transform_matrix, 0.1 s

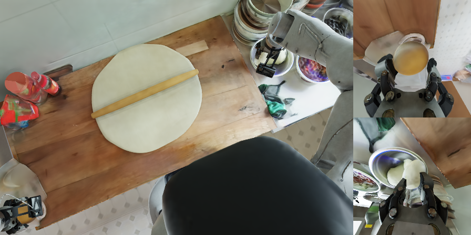R 464 -500 67, 3 -5 -100, 71 71 -1, 27. L 263 623 83, 0 0 -100, -99 17 0, 81. Camera 195 27 1023, 18 -8 -98, -41 -91 0
right matrix: -0.708 0.705 0.035 0.464 0.703 0.709 -0.052 -0.500 -0.061 -0.012 -0.998 0.067; gripper: 0.027
left matrix: -0.170 -0.985 0.001 0.263 -0.985 0.170 0.002 0.623 -0.002 -0.001 -1.000 0.083; gripper: 0.081

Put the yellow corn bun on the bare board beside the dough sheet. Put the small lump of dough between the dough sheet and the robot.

right matrix: -0.707 0.705 0.051 0.462 0.703 0.709 -0.055 -0.487 -0.075 -0.003 -0.997 0.088; gripper: 0.020
left matrix: -0.170 -0.985 0.003 0.263 -0.985 0.170 0.002 0.623 -0.002 -0.002 -1.000 0.083; gripper: 0.080
